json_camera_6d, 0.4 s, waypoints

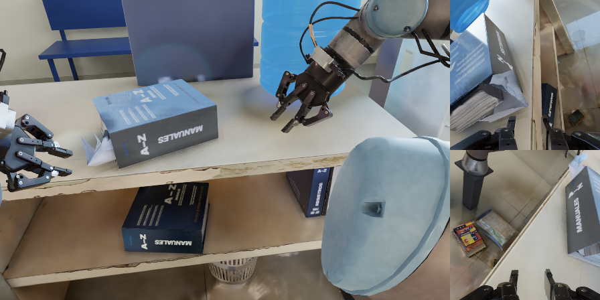R 124 -62 688, -61 69 40, -58 -73 37, 34. L -307 25 594, 47 28 84, 16 91 -39, 33. Camera 774, -3 -83 -55
{"right": {"position": [0.124, -0.062, 0.688], "rotation": [-0.546, 0.008, -0.838, -0.578, -0.728, 0.369], "gripper": 0.034}, "left": {"position": [-0.307, 0.025, 0.594], "rotation": [0.868, -0.319, -0.380, 0.162, 0.906, -0.391], "gripper": 0.033}}

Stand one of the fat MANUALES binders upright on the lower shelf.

{"right": {"position": [0.037, -0.098, 0.736], "rotation": [-0.497, -0.594, -0.632, -0.216, -0.621, 0.754], "gripper": 0.031}, "left": {"position": [-0.266, -0.004, 0.613], "rotation": [0.433, -0.862, -0.263, 0.690, 0.505, -0.519], "gripper": 0.031}}
